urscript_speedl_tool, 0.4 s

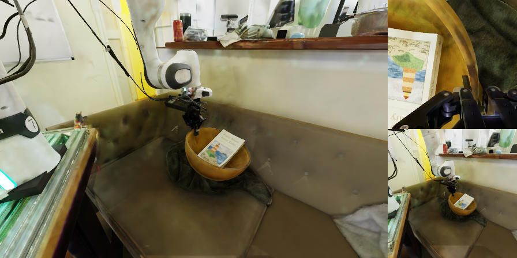R 0 366 638, 8 100 -4, -71 9 69, 14. Camera 609, -1 48 88, 100 2 0

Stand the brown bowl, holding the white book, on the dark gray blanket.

speedl(in_tool([-0.087, 0.191, -0.010, 0.05, -0.01, -0.08]), a=5)
rq_move(255)
